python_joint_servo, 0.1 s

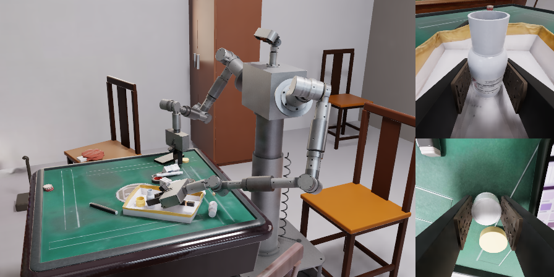R joints 123 -96 -98 -94 25 115 15, 371 -213 23, 0 0 -100, 34 -94 0, 29. L joints 70 86 -52 -80 15 14 -52, 600 180 35, 74 -53 -41, -58 -82 2, 34. Camera 902 1674 862, -33 -88 -34, -94 35 0
right.servo_j([2.147, -1.673, -1.716, -1.633, 0.429, 2.011, 0.268])
right.gripper.move(0.029)
left.servo_j([1.222, 1.494, -0.908, -1.397, 0.265, 0.250, -0.909])
left.gripper.move(0.034)

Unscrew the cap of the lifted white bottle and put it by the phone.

right.gripper.move(0.042)
left.gripper.move(0.047)
